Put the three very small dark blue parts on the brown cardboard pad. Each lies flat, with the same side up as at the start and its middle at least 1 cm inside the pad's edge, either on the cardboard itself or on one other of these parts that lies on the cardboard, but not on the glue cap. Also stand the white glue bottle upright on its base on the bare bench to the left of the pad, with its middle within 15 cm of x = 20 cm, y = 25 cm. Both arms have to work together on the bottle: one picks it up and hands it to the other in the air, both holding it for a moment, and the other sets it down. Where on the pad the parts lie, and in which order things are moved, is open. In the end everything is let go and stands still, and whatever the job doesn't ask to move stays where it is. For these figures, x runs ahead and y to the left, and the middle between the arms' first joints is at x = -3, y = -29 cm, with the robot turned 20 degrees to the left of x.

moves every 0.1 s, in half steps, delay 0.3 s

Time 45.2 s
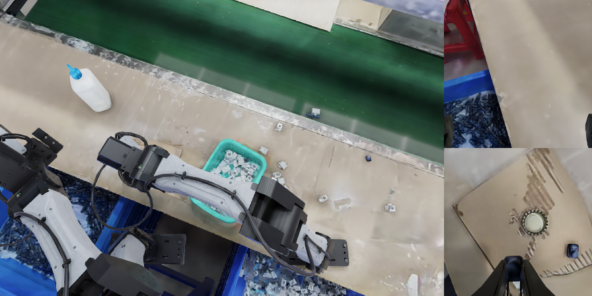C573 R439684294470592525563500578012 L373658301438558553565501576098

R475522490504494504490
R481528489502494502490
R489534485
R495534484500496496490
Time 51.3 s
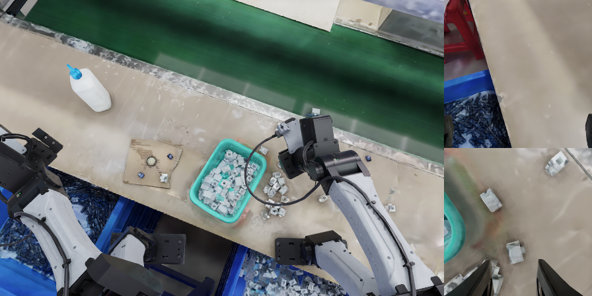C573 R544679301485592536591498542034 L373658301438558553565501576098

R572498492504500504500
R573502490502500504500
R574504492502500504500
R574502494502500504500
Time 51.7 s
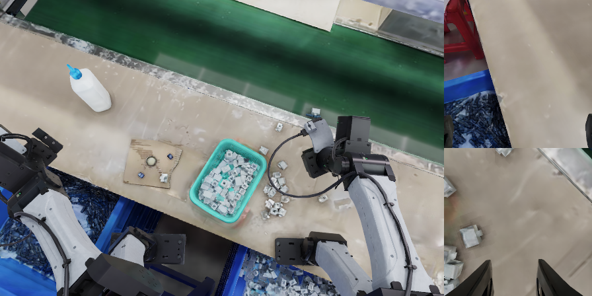C573 R559679302487592538593498536034 L373658301438558553565501576098

R574496498504500504500
R577490504508500503500
R579482510510502501500
R581482509512502499500
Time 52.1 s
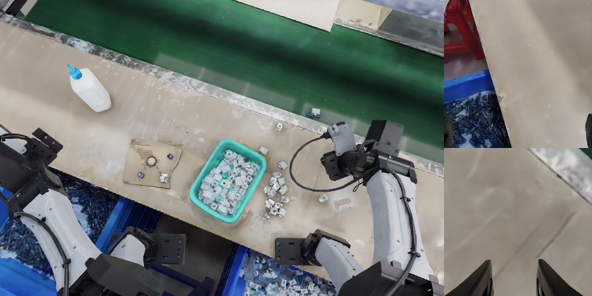C573 R573684299488593534595501531034 L373658301438558553565501576098

R583482509512502499500
R585484509512504499500
R587484511512504499500
R583484511512504497500
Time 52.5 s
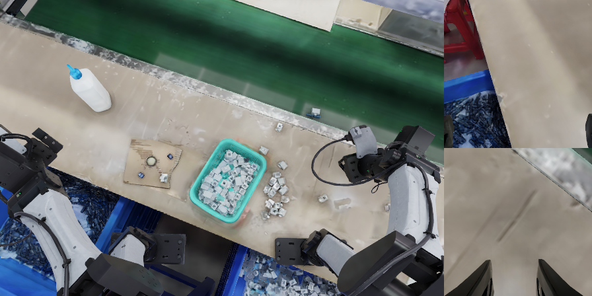C573 R586685298488593535597502526034 L373658301438558553565501576098

R561482513512502497500
R549486514512500497500
R545490516512500497500
R547492516510502497500
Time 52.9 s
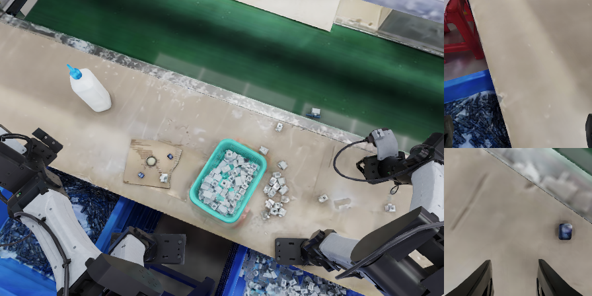C573 R599687297489593535598503522034 L373658301438558553565501576098

R541490515510504497500
R533486515510502497500
R525486516510502497500
R520488518510502497500
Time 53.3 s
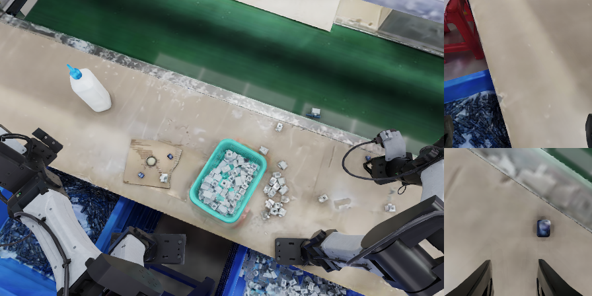C573 R604690298490593536598503521034 L373658301438558553565501576098

R518490519510502497500
R516494519510502499500
R513498517508502499500
R509494513508502501500
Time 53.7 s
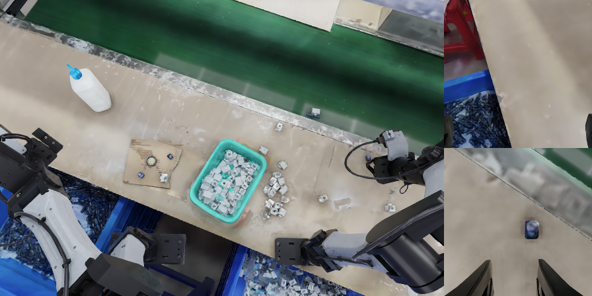C573 R606691299491593537598501521034 L373658301438558553565501576098

R505490510506502502500
R503486510506502502500
R505486510506502502500
R505486510506502502500
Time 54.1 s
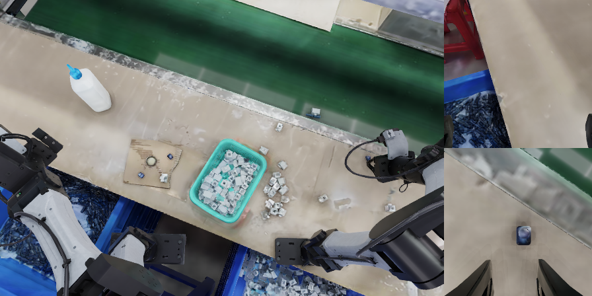C573 R607693300491592537598501521034 L373658301438558553565501576098

R505486510506502502500
R505486510506502502500
R507486507506502500500
R504490504
R504494502
R504494500
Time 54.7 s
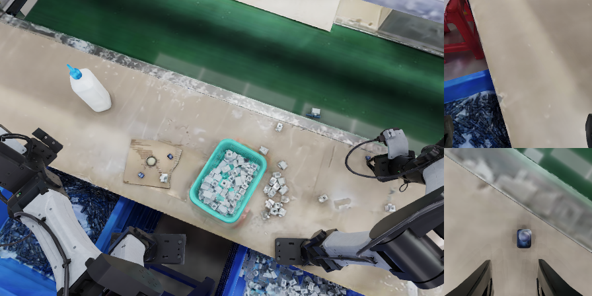C573 R607692301491592539598501521034 L373658301438558553565501576098

R504494500
R504494500
R502494502
R502496502
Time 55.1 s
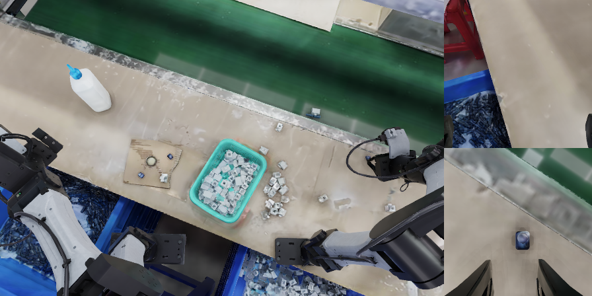C573 R608692301490591540598502520034 L373658301438558553565501576098

R500496500
hold
hold
hold
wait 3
